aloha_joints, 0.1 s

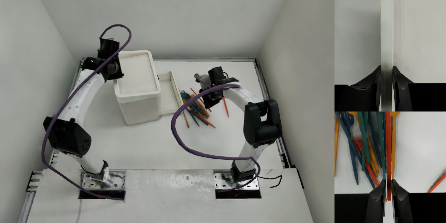R joints 15 102 72 -37 -8 -16, 363 -197 80, 32 22 -92, 54 -84 -1, 7. L joints -14 94 96 -51 -20 -20, 415 254 262, 69 18 -70, 25 -97 0, 15. Camera -175 12 950, 50 0 -87, 1 -100 0
[-0.242, 1.636, 1.679, -0.882, -0.349, -0.346, 0.17, 0.254, 1.773, 1.248, -0.652, -0.146, -0.287, 0.07]

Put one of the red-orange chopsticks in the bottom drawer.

[-0.237, 1.652, 1.680, -0.888, -0.347, -0.356, 0.00, 0.257, 1.746, 1.279, -0.687, -0.139, -0.286, 0.00]
